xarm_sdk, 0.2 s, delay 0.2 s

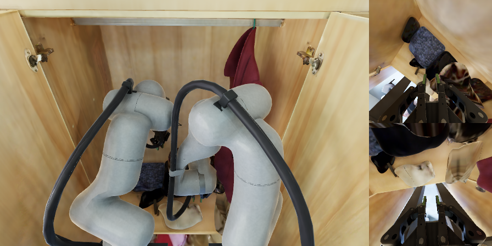R 292 -71 263, 4 -2 -100, -11 -99 1, 32. L 617 149 321, -1 13 -99, 69 -72 -10, 30. Camera -310 0 1172, 81 0 -59, 0 -100 1
right.set_servo_cartesian([291.9, -71.1, 263.3, 179.2, -2.2, -6.5])
right.set_gripper_position(298)
left.set_servo_cartesian([616.5, 149.0, 320.7, -174.2, -4.4, 43.3])
left.set_gripper_position(281)

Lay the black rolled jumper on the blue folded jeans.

right.set_gripper_position(302)
left.set_servo_cartesian([646.7, 281.4, 221.0, -163.4, -7.6, 17.1])
left.set_gripper_position(285)
